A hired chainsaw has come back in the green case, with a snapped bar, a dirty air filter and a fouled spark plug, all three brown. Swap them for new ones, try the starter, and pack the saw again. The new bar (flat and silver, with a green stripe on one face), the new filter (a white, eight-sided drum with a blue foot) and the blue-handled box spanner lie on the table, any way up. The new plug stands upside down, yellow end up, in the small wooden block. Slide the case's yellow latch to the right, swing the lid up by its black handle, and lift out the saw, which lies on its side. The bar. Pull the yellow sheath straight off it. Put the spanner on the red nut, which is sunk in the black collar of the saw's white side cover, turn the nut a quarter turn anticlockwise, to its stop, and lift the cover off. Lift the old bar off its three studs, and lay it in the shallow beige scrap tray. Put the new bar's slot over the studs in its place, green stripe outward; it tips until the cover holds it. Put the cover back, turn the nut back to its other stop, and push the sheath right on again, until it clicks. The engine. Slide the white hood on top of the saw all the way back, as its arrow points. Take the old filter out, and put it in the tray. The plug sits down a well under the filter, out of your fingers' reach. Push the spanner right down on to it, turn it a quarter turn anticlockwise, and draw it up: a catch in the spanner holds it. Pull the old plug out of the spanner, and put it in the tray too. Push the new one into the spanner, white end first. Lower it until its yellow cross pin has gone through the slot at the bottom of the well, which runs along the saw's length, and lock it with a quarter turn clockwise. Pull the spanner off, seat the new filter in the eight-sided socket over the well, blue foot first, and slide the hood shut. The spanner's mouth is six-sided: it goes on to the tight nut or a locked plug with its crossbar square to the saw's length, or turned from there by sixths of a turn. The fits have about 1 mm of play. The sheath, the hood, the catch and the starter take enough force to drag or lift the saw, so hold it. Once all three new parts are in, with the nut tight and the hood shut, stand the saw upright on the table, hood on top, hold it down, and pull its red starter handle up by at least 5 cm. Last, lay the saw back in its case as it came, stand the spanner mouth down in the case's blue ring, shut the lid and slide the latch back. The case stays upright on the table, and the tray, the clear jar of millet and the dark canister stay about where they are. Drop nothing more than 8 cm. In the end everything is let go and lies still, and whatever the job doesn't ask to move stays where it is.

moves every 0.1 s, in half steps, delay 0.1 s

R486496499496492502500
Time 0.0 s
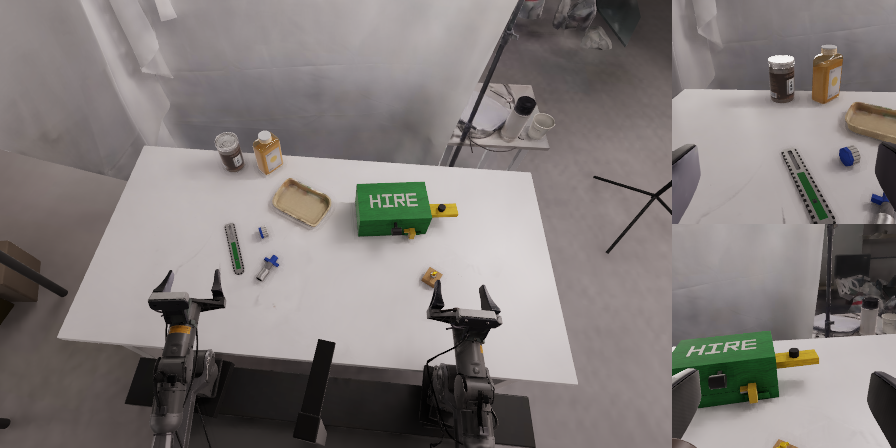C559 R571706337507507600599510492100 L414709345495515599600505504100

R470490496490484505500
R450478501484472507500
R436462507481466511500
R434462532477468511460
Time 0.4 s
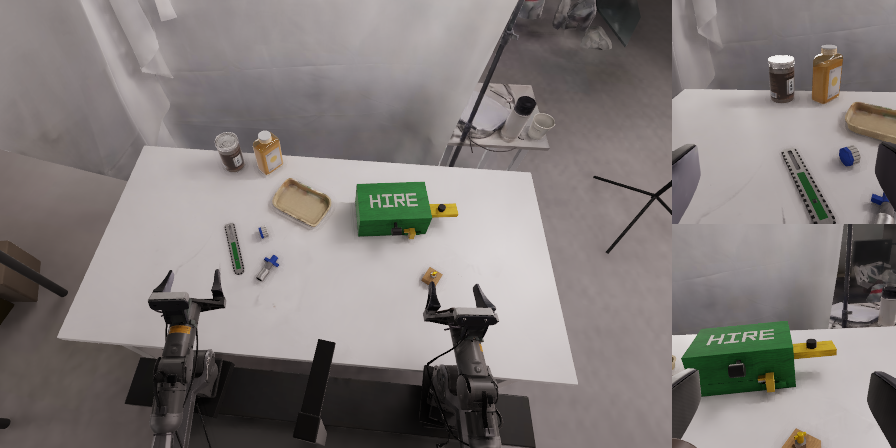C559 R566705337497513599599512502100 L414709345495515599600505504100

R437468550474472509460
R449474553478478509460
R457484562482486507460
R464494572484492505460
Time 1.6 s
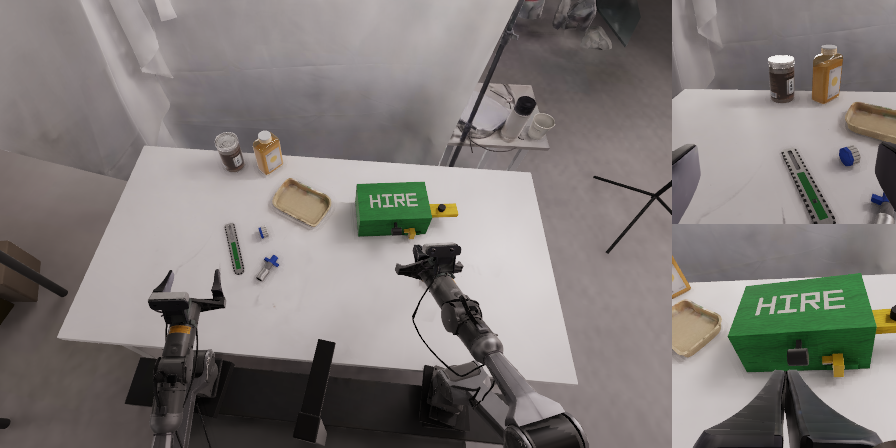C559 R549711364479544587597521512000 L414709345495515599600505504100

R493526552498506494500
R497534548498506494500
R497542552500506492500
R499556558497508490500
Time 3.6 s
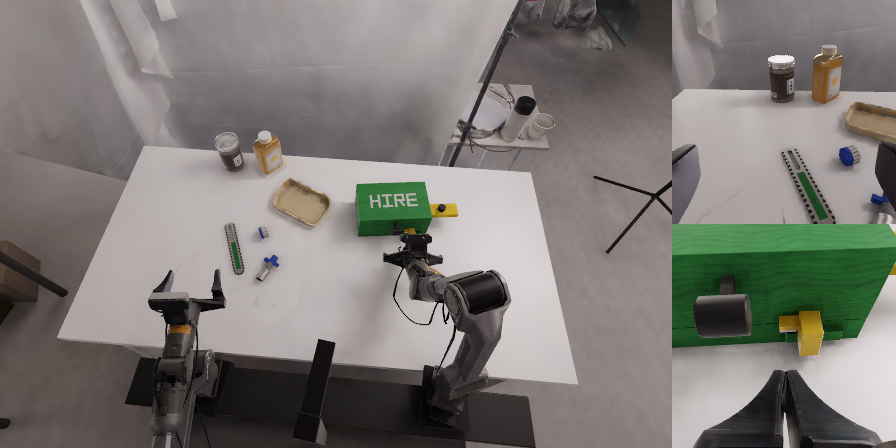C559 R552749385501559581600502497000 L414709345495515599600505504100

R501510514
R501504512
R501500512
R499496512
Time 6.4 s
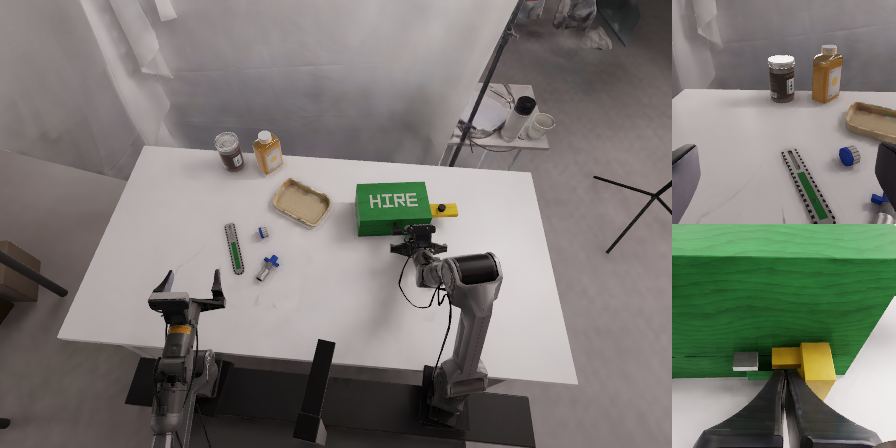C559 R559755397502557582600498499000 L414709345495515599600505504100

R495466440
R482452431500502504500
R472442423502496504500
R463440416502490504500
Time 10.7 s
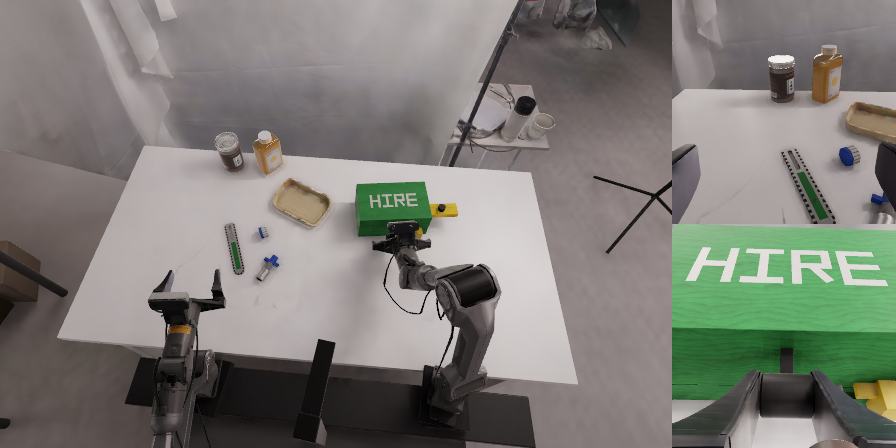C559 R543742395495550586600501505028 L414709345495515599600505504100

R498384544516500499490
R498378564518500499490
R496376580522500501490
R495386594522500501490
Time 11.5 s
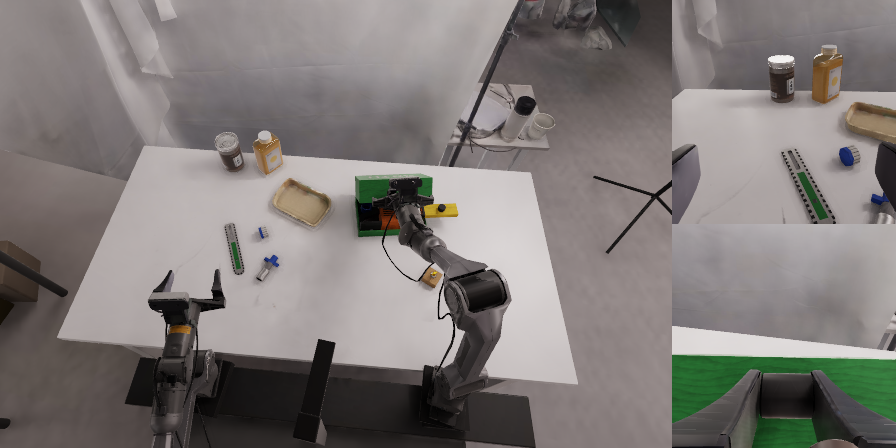C559 R542715418495537593600501505028 L414709345495515599600505504100

R496464576510500499490
R496470580510500499490
R496474574510500499490
R496484576510500501490
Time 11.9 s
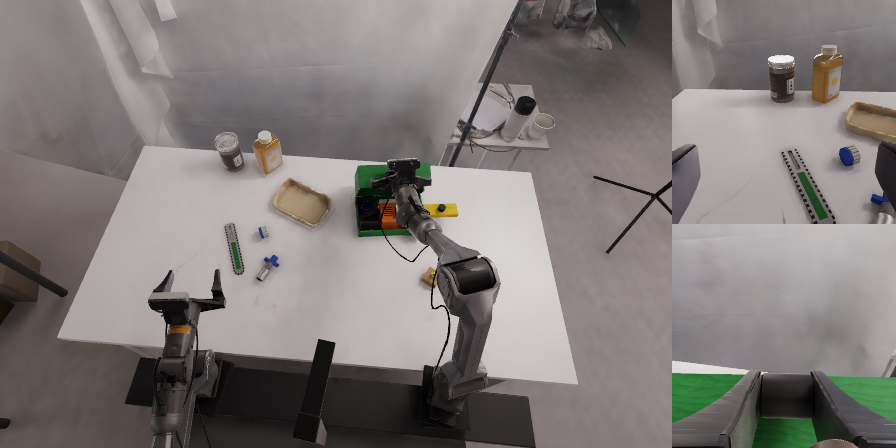C559 R542711432495532595600501505028 L414709345495515599600505504100

R494492580512500501490
R496496574510500501490
R495504560510500499490
R497510552508500500490
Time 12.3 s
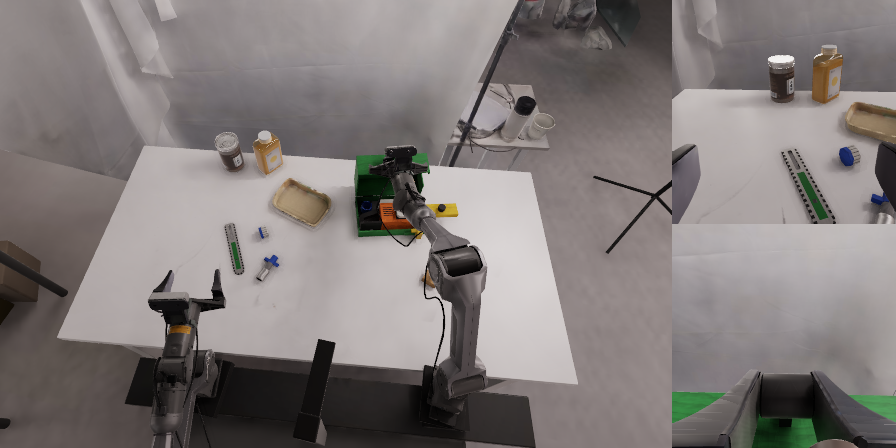C559 R541712445495527596600501505028 L414709345495515599600505504100

R498506532
R499502516
R498500504
hold
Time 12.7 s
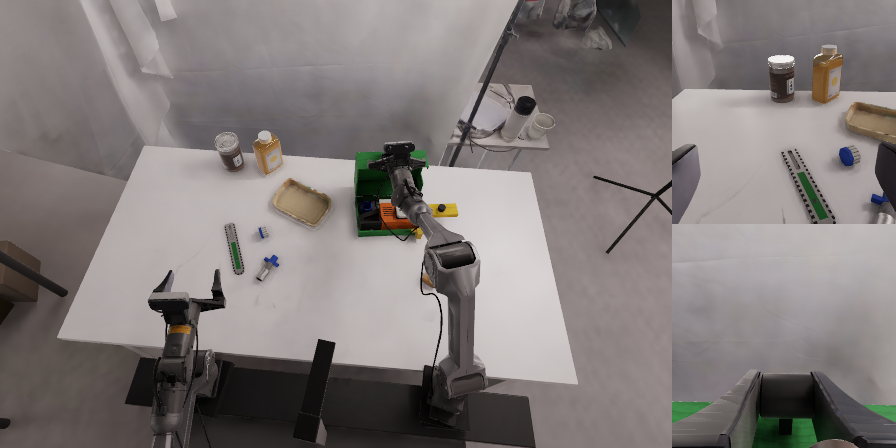C559 R541713450495524597600501505028 L414709345495515599600505504100

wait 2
R498500500500500500528
R500500500500500500528
R498500500500500500523
R500496500
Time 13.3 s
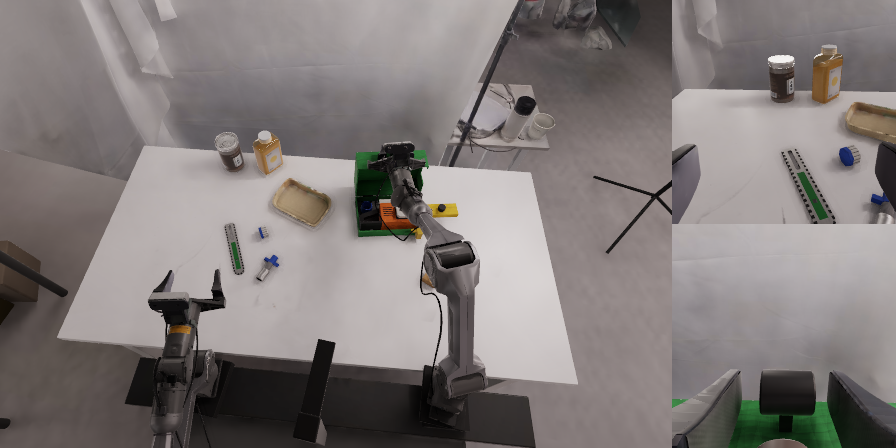C559 R541714450495525597600500505053 L414709345495515599600505504100

R500494500
R500494500
R500494500
R498490472
R497484444
R510482423496498498500
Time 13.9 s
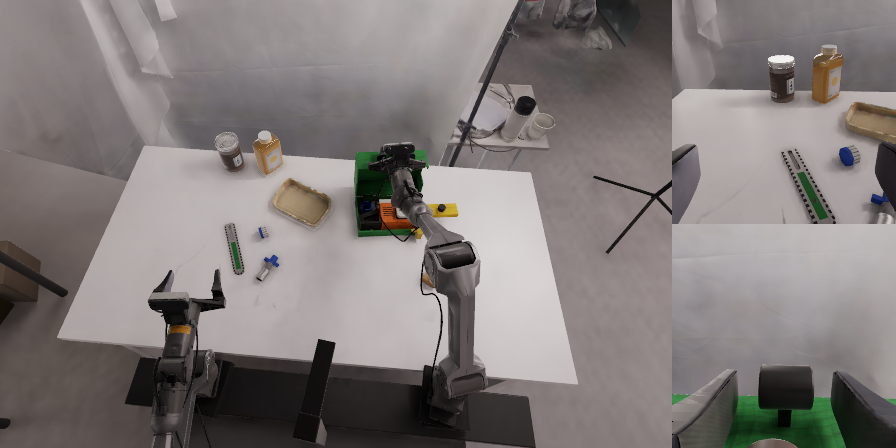C559 R542714448495526597600500505055 L414709345495515599600505504100

R517480415492496496500
R521482415490496495500
R529496416479492491500
R538510418471490488500
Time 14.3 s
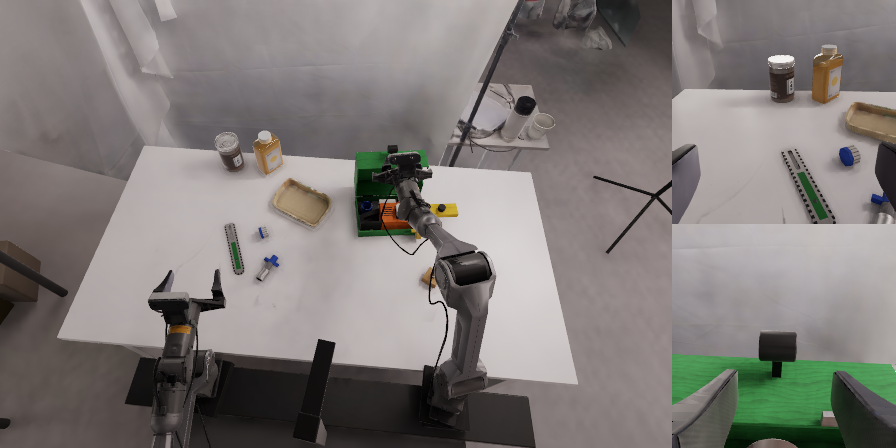C559 R544710435494530595600498507055 L414709345495515599600505504100

R538518430471490488500
R534530430469486486500
R534540426463484486500
R525534445471488488500
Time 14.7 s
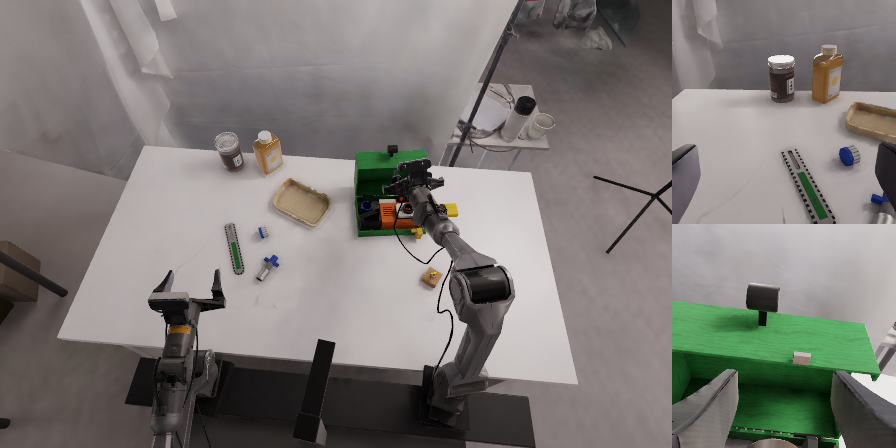C559 R550713422490547588599492515055 L414709345495515599600505504100

R521538447469484490500
R519542443467480490500
R519548439461474490500
R515550443460472494500
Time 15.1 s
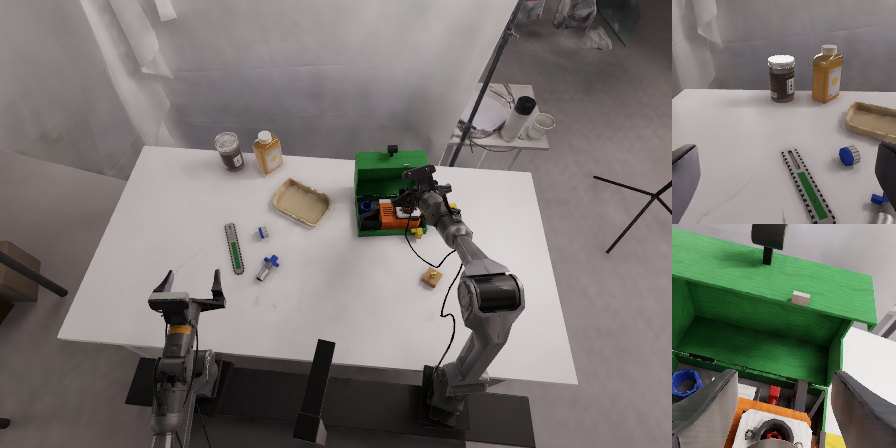C559 R554719414485562577596489527055 L414709345495515599600505504100

R510536459472480498500
R507530476476480497500
R507530484476478497500
R505532488478480499500
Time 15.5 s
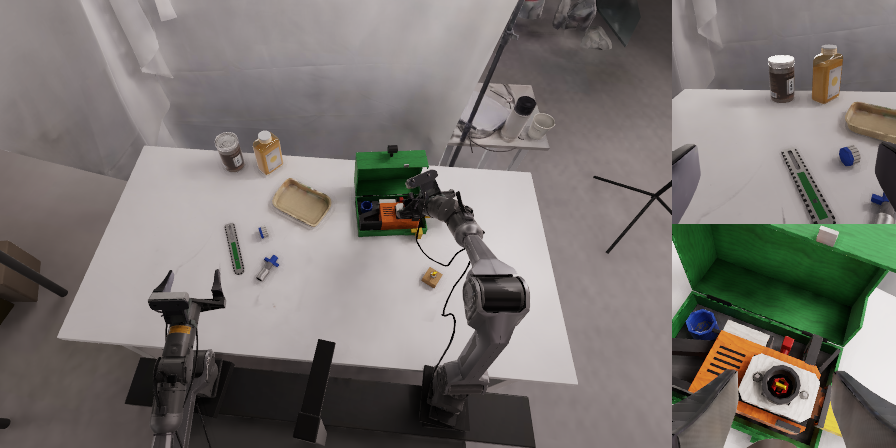C559 R555723409479572566592492539055 L414709345495515599600505504100

R506536492480482501500
R504532496484486501500
R502528500486488501500
R502524500486490503500
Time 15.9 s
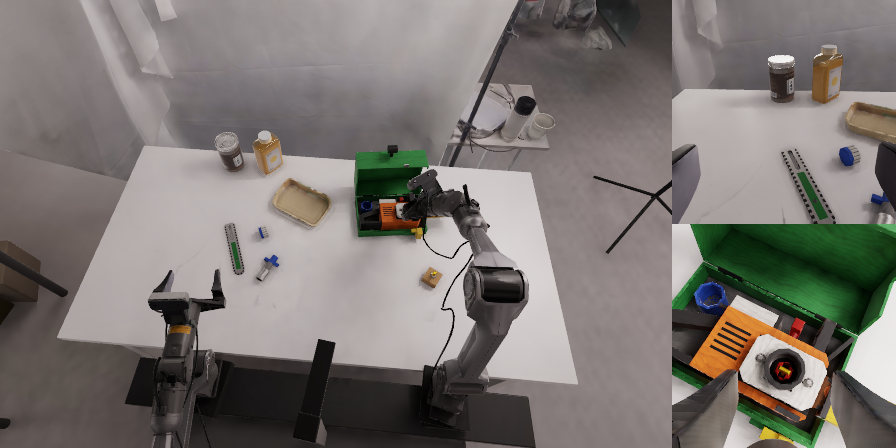C559 R556728409473578556587495548055 L414709345495515599600505504100

R502520500490492503500
R504520500490492503500
R502520502490492501500
R502516500490496503500
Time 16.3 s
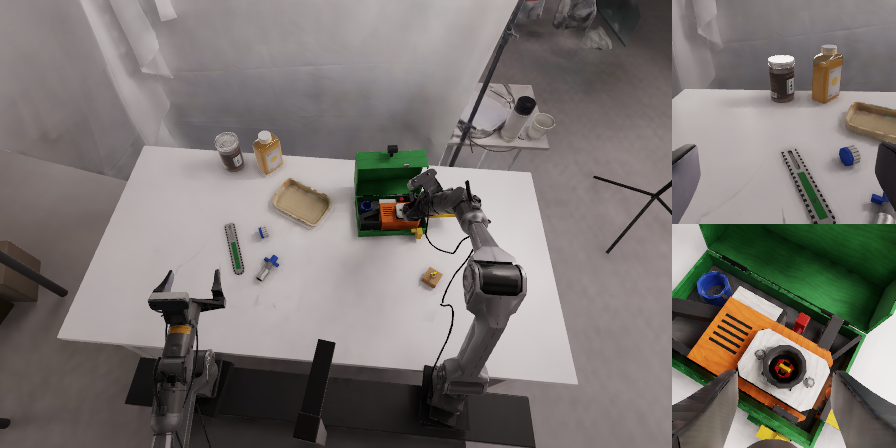C559 R556730410470581551585498553055 L414709345495515599600505504100

R500512496494498502500
R502510494
R502508496
R502508496
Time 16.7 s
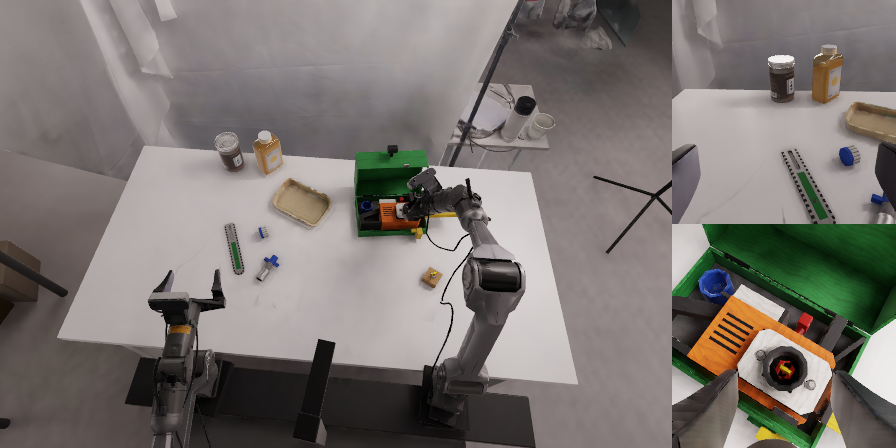C559 R556731410469581549584499554055 L414709345495515599600505504100

R502508494
R502508496
R502506496
R500506496
R498502498
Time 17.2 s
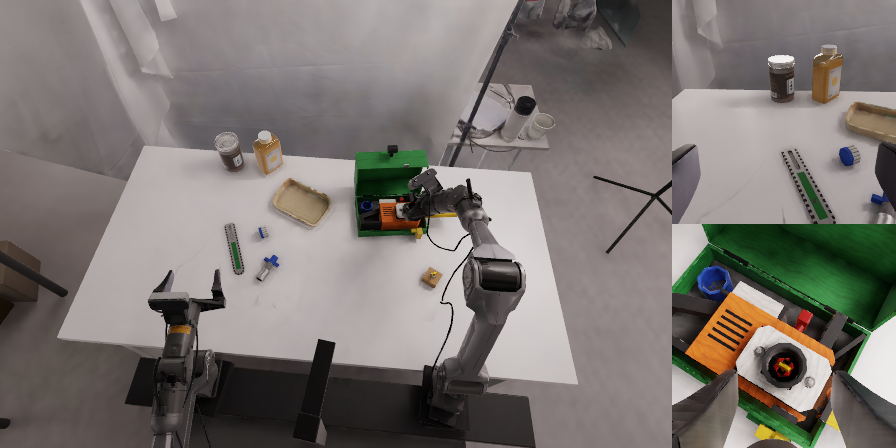C559 R557731410469582549584500554055 L414709345495515599600505504100

R498502498
hold
R492516506
R485528513498498500500
R481538521
R482538529
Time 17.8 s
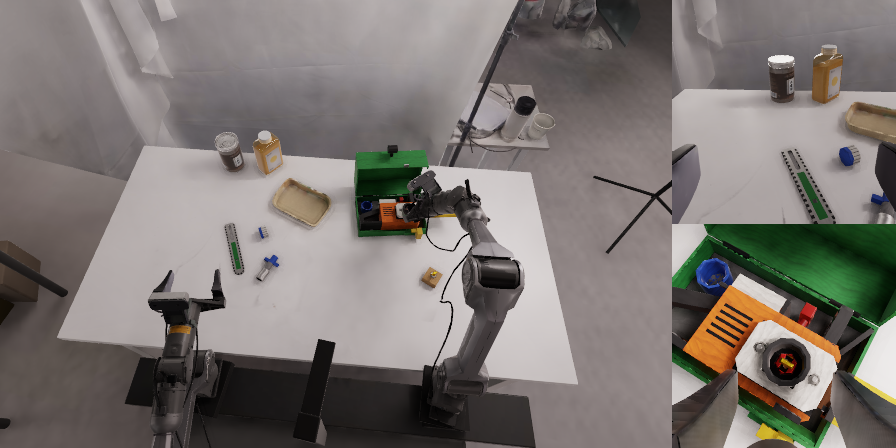C559 R556737410469583546584502554055 L414709345495515599600505504100

R482528531
R482520531
R487508525
R491496519
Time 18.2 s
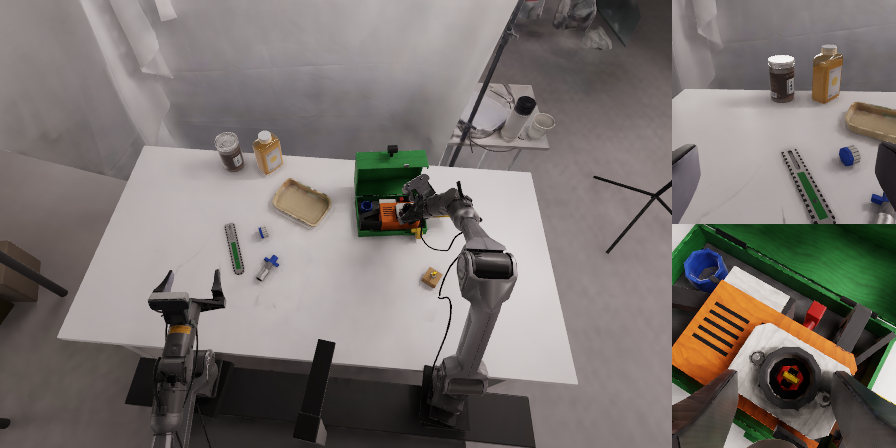C559 R554742413468583545584502554055 L414709345495515599600505504100

R493492512
R493492510
R495492510
R495492510
R494494508502500500460
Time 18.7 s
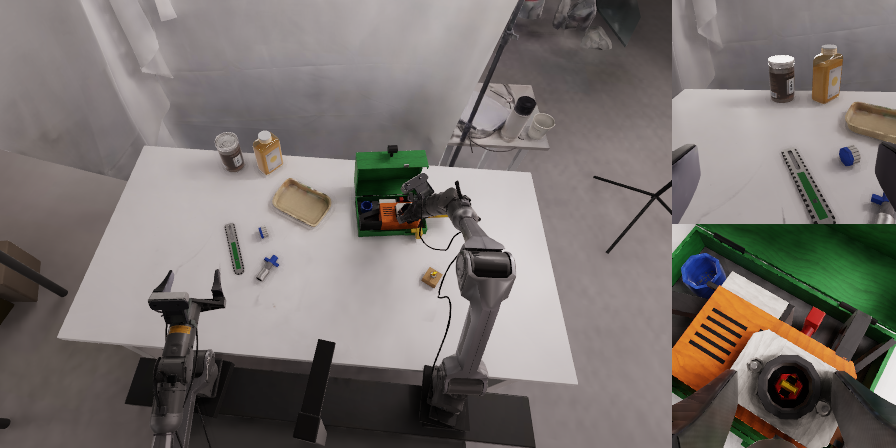C559 R554742414469583546584501554055 L414709345495515599600505504100

R496494506502500500460
R498496502500500500460
R500498500500500500466
R500498500500500500466
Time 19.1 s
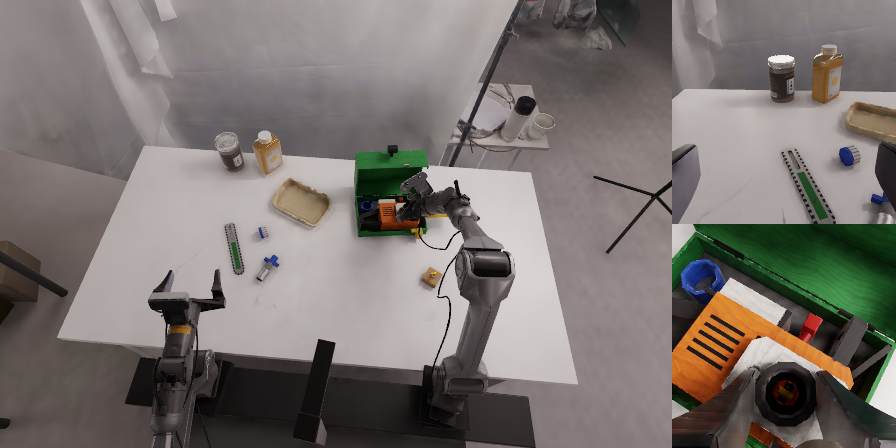C559 R553742415469583547584501554035 L414709345495515599600505504100

R500498500500500500466
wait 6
R500472500
R500444500
R496418498
R494392500
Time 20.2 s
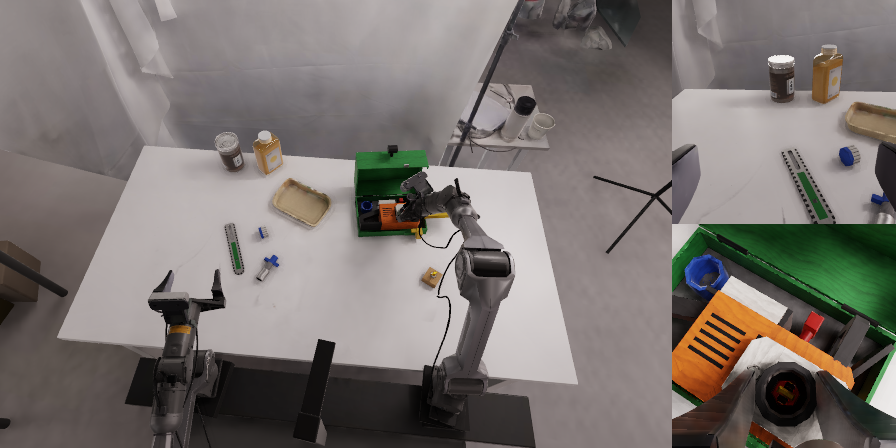C559 R553741414469584544584502555035 L414709345495515599600505504100

R492386498506502502490
R469400486504504500490 L508498504496504500500
R449420477502506498490 L519494509490510499500
R438438469500508498490 L523492511488512499500
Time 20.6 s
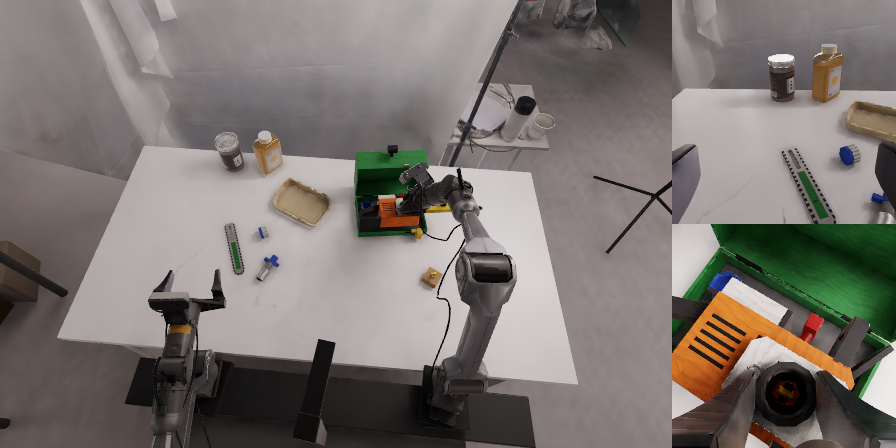C559 R550731412470586541584503554035 L414709346495516599600505504100

R434450464498510498490 L533486514484516497500
R436460457498514496490 L537486516482518497500
R435468453498516496490 L543486518480520497500
R458470468502512498490 L533488514486516499500
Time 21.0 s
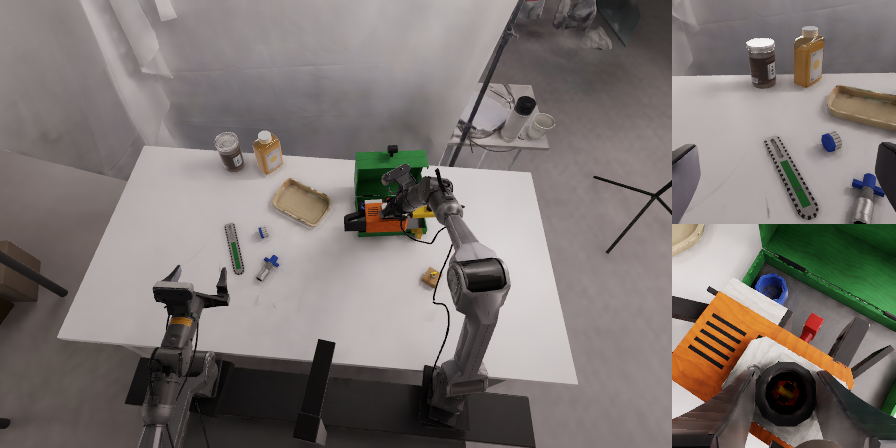C559 R537727403476590536587503550035 L419708348505527596600505493100

R458472466506512498490 L535492514484516499460
R454472462508514496490 L539494516482516499460
R448472457510518495490 L545494518478520501470
R458470472512512497490 L535494514486514501489
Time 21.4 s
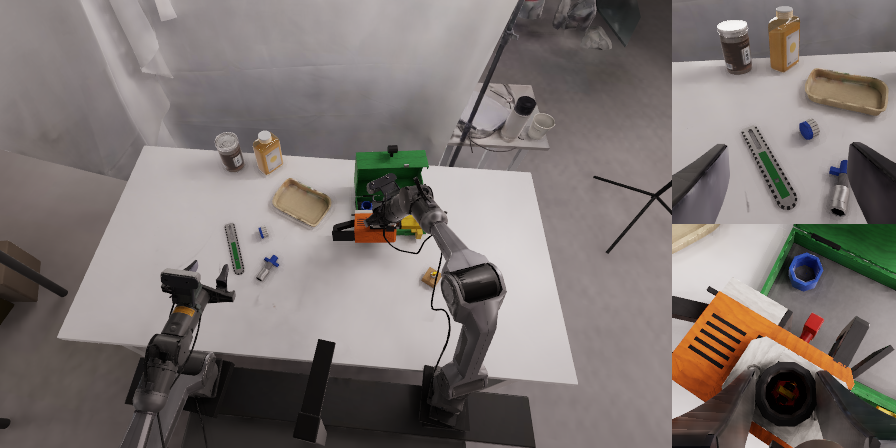C559 R529729395483592534590501544035 L425708350513537592599504484058

R458472472514512499490 L539496514484514501500
R454474468518512501490 L545498516482516501500
R448476461518514501490 L551498517478518501500
R458472472516510501490 L537496512486512503500
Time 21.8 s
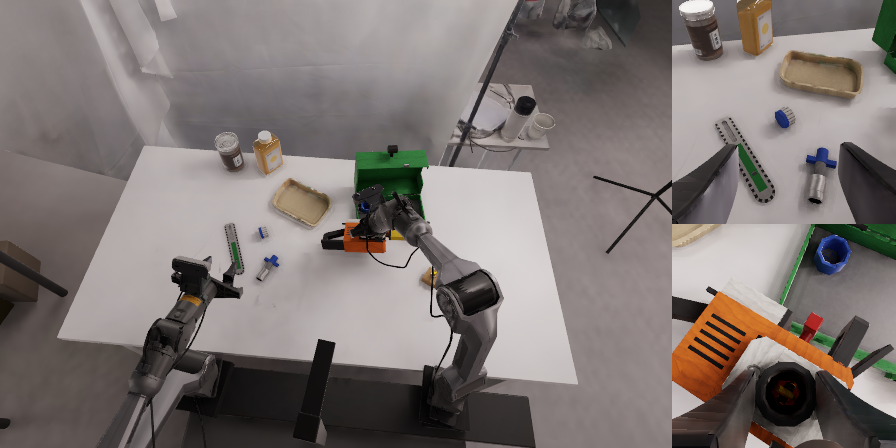C559 R521730387488592537592496539035 L432709353522547586597502474055

R456474470518508505490 L539498512486512503500
R452476465520506507490 L547502515484516503500
R448480457523508509490 L557502519482518505500
R456478470521504509490 L543498514488514503500
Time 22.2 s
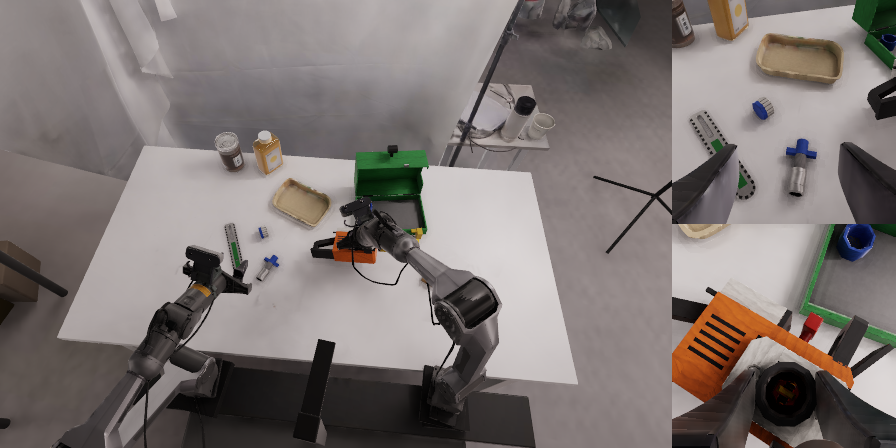C559 R515731380491591541594494535035 L437710354526554580595502468055

R456478468519502511490 L547502509486514503500
R454482462519498513490 L553508509482516505500
R447486453519498515490 L565512508478518507500
R456482466517496513490 L548508507486514505500
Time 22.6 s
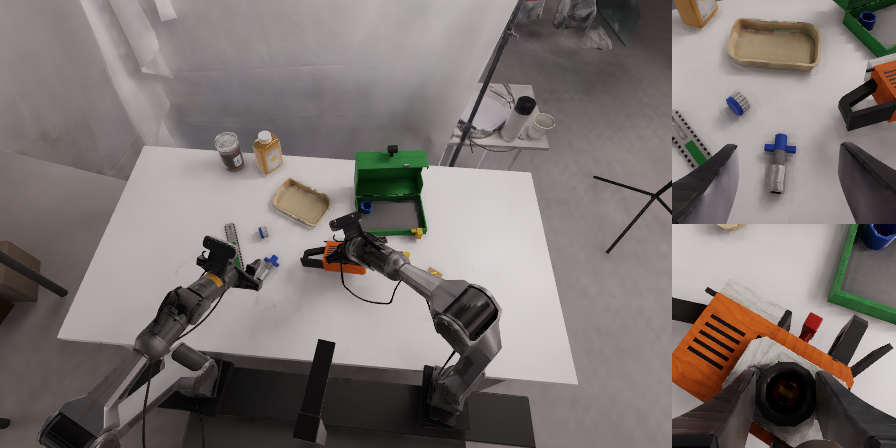C559 R508732372490588546594493533035 L445711356531562572591502459055

R458488464515494515490 L552512505484514505500
R456496458513492517490 L560516505482516507500
R457502454511492517490 L568518502480520509500
R464506468511494515490 L566520498482518509500
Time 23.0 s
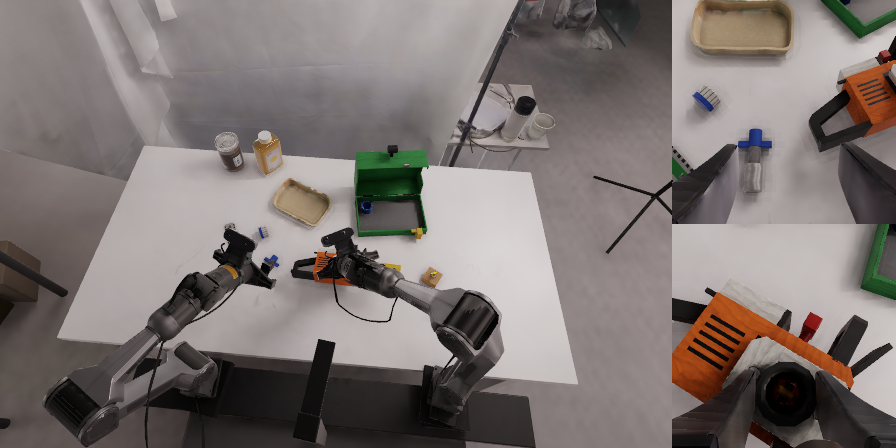C559 R501736363485586549594496535035 L455715357534572561587502450055

R477506487509496514490 L560518497484516507500
R484504501509496510490 L552516495486512507500
R488504505506496508490 L542512498490510507500
R492506504504496506490 L536510498490508505500
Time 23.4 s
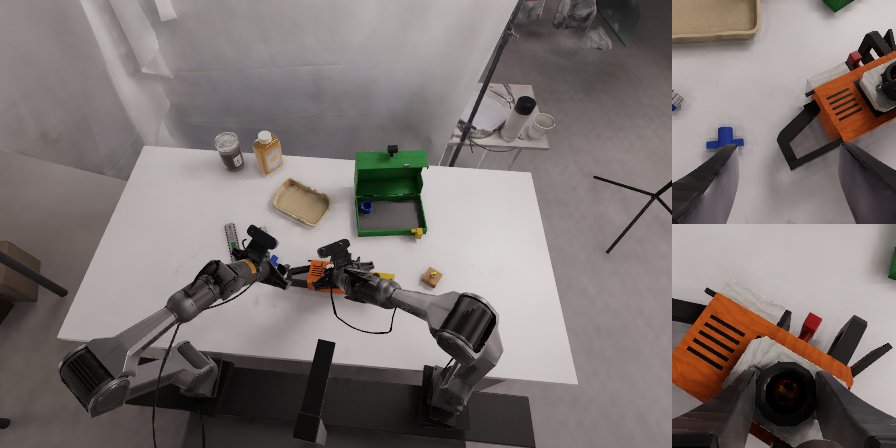C559 R499739360482584551594499535035 L463719357534578552582501443055

R492504502504496506490 L526506499494506502500
R494502504504496504490 L524504497496506502500
R494502504504496504490 L524502497496506502500
R494504504504496504490 L524502497494506502500
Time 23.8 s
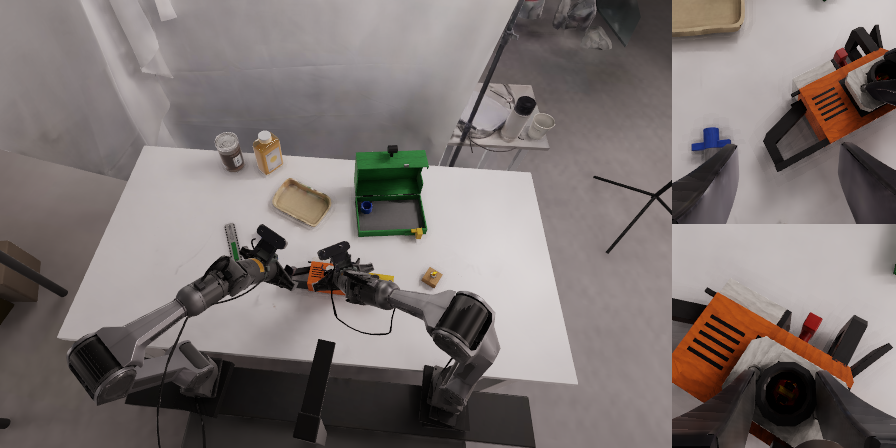C559 R499742360481584551594499535035 L466721356534581549581502441055

R494506502504496504490 L522502499494504502500
R494506502504496504490 L522504497496504502500
R494502502 L518502497
R496500500 L512498497
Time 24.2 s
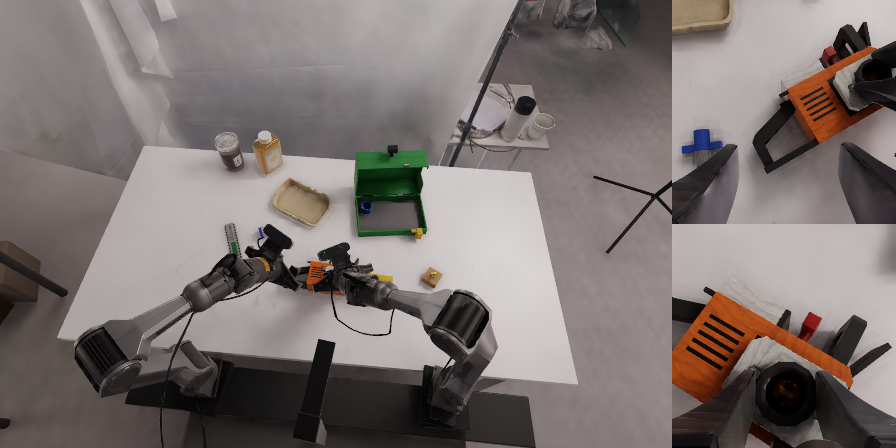C559 R499743361480583552594500535035 L468722356534582546579501439055

L510496499
L508494502
L506494502
L506494502
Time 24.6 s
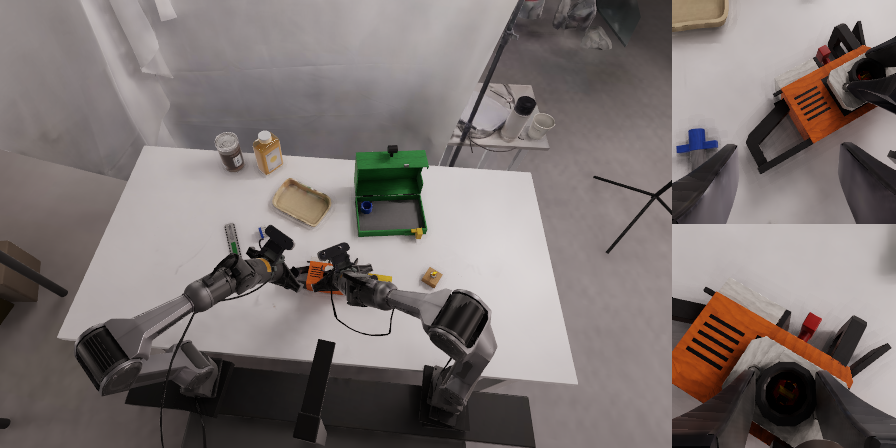C559 R498743361480583552593500536035 L469722356534583545579501439055

L504496502
hold
hold
hold
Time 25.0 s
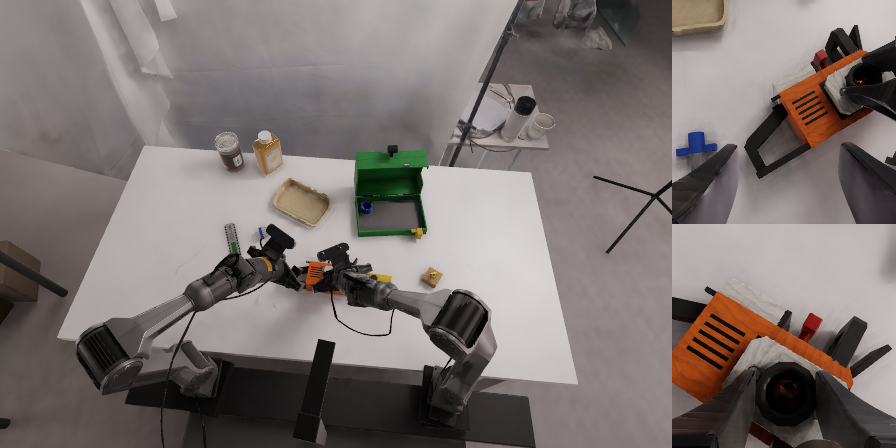C559 R498743361479582553593500537035 L469721356534582545579501439055

hold
R502498500500502500521
R502500500500502500521
R502500500500502500518
hold
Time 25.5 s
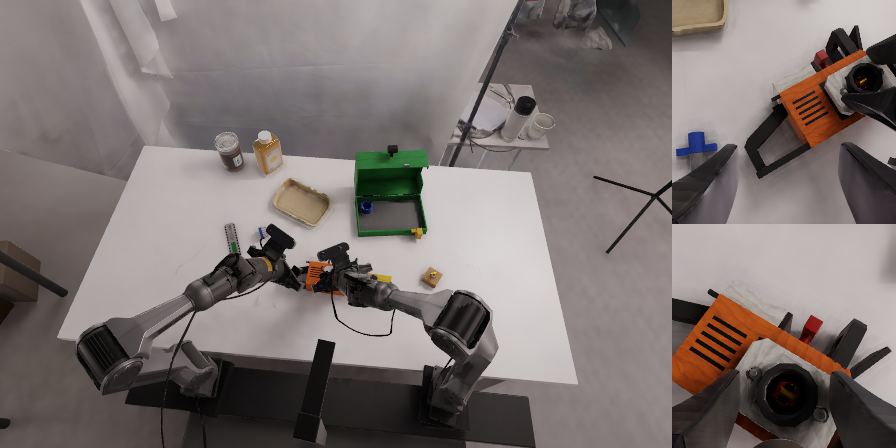C559 R498742361478582553593500537055 L469721356534582545579501439055

R502504500
R502504500
R502504500
R502504500
R502504500
R502504500
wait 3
R509478485
R518454471500500498500
R518456471
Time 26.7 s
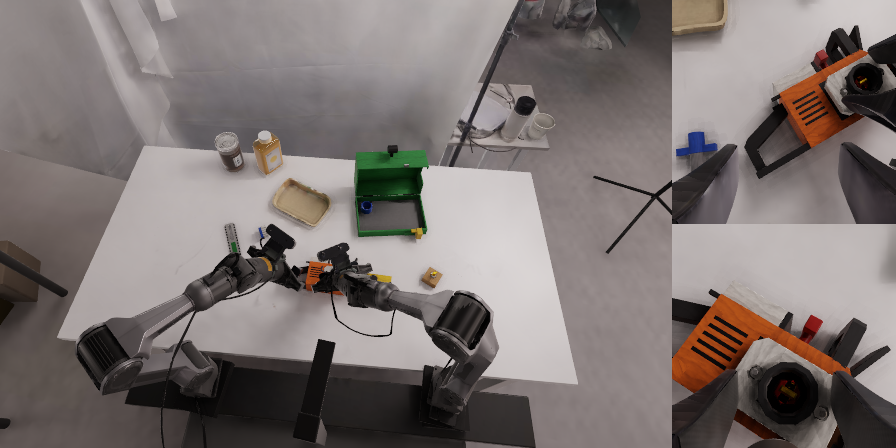C559 R498740360479582553593500537055 L469721356534582545579501439055

R542462492497496486500
R563470511497492474500
R555476513497490476500
R559478517493486476500
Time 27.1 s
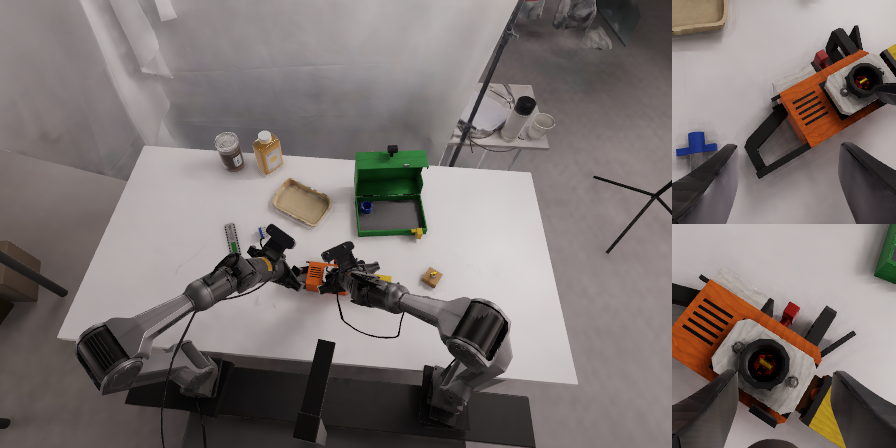C559 R506736358487585550591490540055 L469721356534582545579501439055

R561480517489480475500
R563484511484472473507
R560490503481468475507
R552494497479464481500
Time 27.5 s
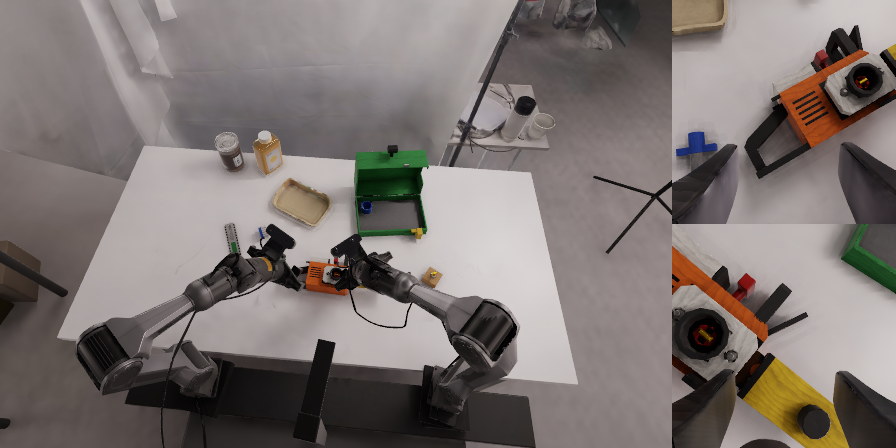C559 R516735360495591541583481553061 L469721356534582545579501439055

R546494493477462485500
R536494490479458491500 L524506505
R529494488480458497500 L549512511500498498500
R520494491484460503500 L569524512
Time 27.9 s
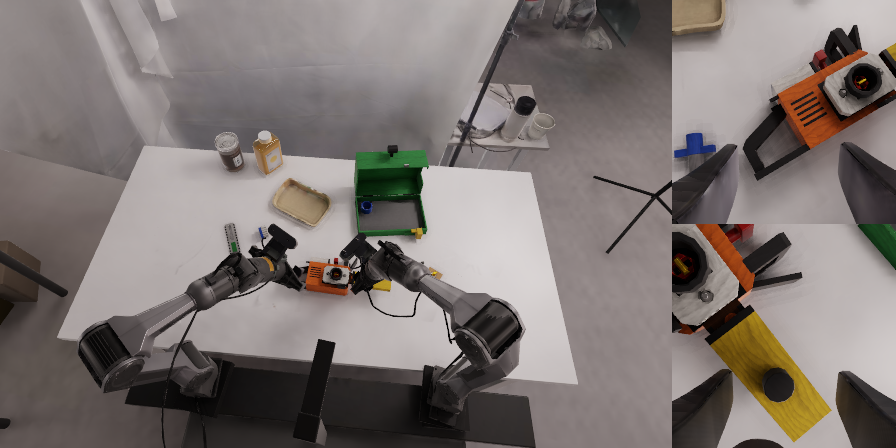C559 R524737357495597525567484572061 L472723356533583544579501439055

R512494493486464507500 L579530510
R508492496490468507500 L577530508
R506492498492470508500 L572530502
R504494498495472510500 L566526496
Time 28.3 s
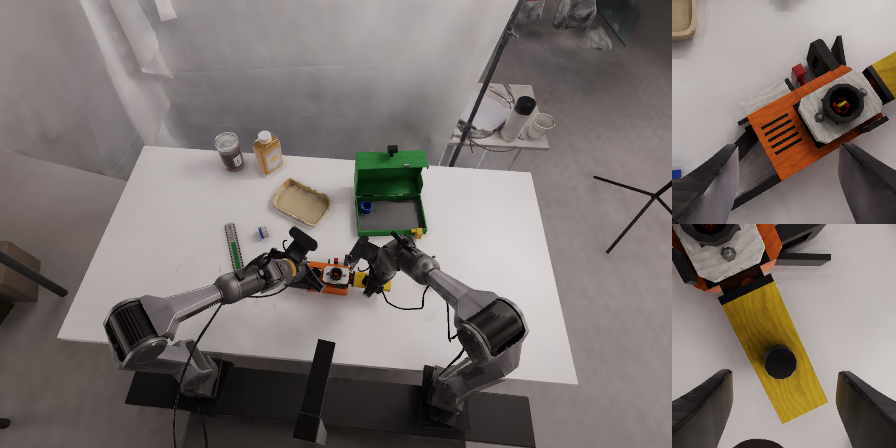C559 R526737355489598515553493585061 L484729358532583545580502439055

R502494500497476510500 L558522495500502496500
R500494500498480508500 L548518495
R502496502498488506500 L532510496
R502498502498484508500 L528508494
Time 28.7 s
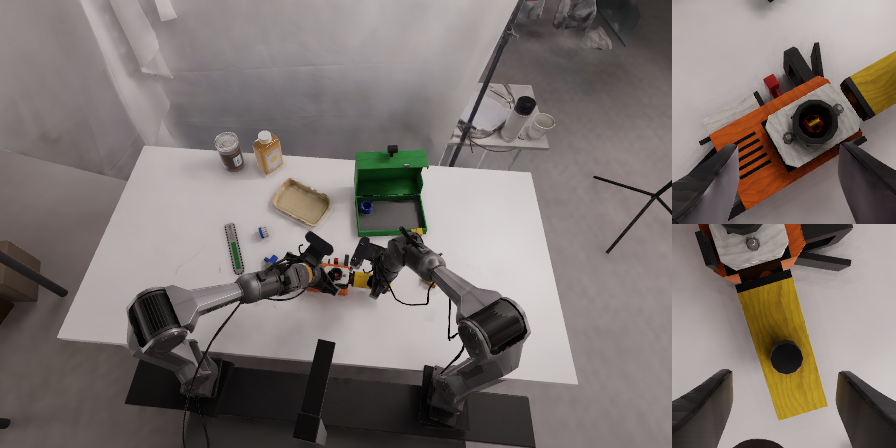C559 R526737355484598511543496590061 L491733357532583545579502439055

R502498502499480510500 L526506495
R502500502499478512500 L526506495
R502502500499480510500 L522504497
R504508502499474514500 L516502497
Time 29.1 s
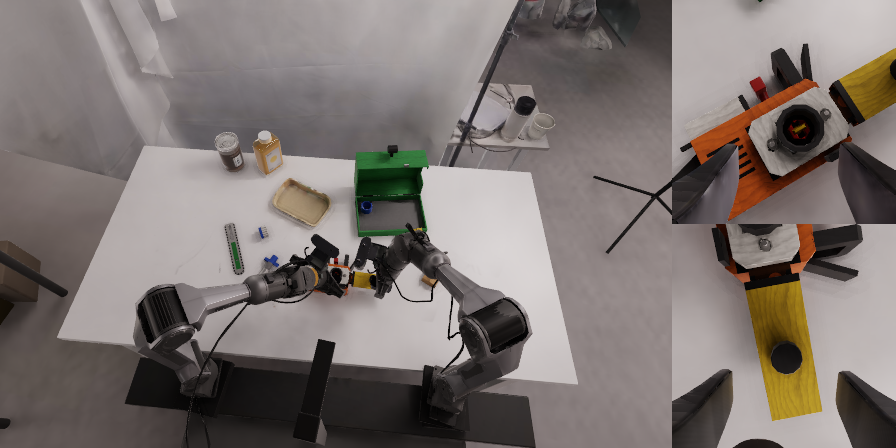C559 R526736355478597509532498595061 L494735356532583545579502439055

R506514502501468516500 L512498497
R506516502501472516500 L508496498
R504516500501478514500 L506496500
R502510500500488508500 L506496500
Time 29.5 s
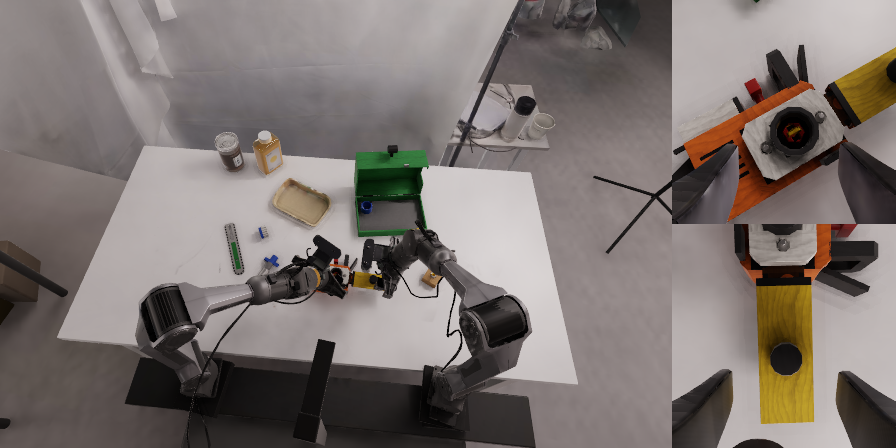C559 R527738355470595505518500598061 L495735356533583545579502439055

R502506500500494506500 L506496500
R502504500 L504496500
R502504500 L504498500
R502506500
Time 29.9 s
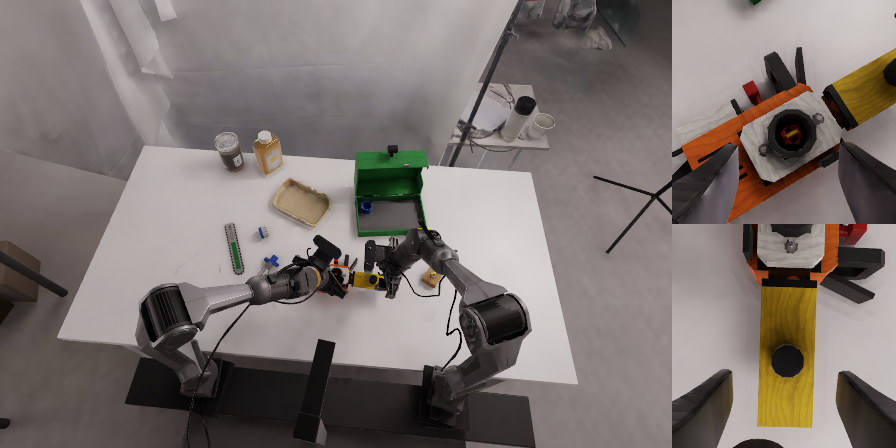C559 R527738355467594504513500599061 L495735356534583545579501439055

R504506500
R502504500
hold
hold
